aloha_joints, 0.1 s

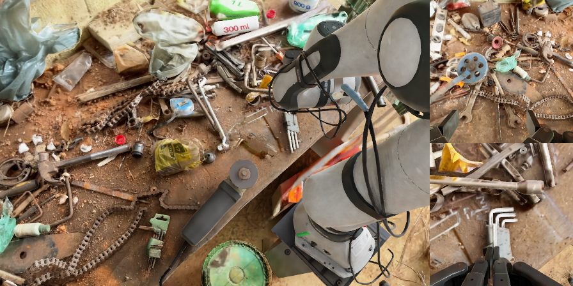R joints -28 -5 -8 -168 1 164 8, 274 -515 78, 2 0 -100, -71 -70 -2, 6. L joints 9 -63 5 -164 -2 127 10, 345 384 396, 46 0 -89, 4 -100 2, 89. Camera 69 9 970, 30 -28 -91, -68 -73 0
[0.154, -1.106, 0.081, -2.857, -0.035, 2.222, 0.169, 1.00, -0.497, -0.079, -0.134, -2.935, 0.019, 2.870, 0.131, 0.06]

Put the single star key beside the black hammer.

[0.154, -1.106, 0.081, -2.857, -0.035, 2.222, 0.169, 1.00, -0.568, -0.033, -0.183, -2.848, -0.016, 2.809, 0.218, 0.01]
